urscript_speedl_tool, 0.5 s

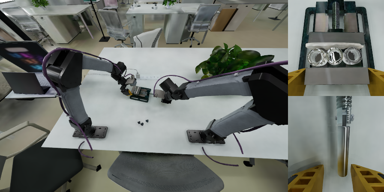R 147 533 341, -11 87 47, 23 -44 87, 35. L -99 516 404, 62 77 -16, -25 0 -97, 80. Camera 554, -1 83 55, 100 2 0

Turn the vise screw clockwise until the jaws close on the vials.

speedl(in_tool([0.022, 0.013, -0.040, -0.07, 0.01, 0.01]), a=5) # right
rq_move(157) # right
speedl(in_tool([0.000, 0.000, 0.000, 0.00, 0.00, 0.00]), a=5) # left
rq_move(42) # left
